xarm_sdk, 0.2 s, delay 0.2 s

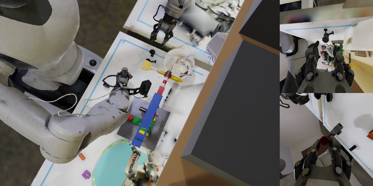R 258 99 127, -30 80 -52, -1 -54 -84, 28. L 327 319 84, -10 -70 -71, 99 -14 0, 44. Camera 508 -254 1199, -13 26 -96, 90 44 0
right.set_servo_cartesian([257.8, 99.0, 127.0, -121.5, 9.9, 14.3])
right.set_gripper_position(198)
left.set_servo_cartesian([326.5, 318.8, 84.3, -179.7, 45.1, 82.1])
left.set_gripper_position(311)

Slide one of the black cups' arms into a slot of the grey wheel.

right.set_servo_cartesian([259.5, 78.8, 142.0, -120.1, -7.3, 18.1])
right.set_gripper_position(0)
left.set_servo_cartesian([326.3, 318.9, 84.2, -179.8, 45.1, 82.1])
left.set_gripper_position(308)
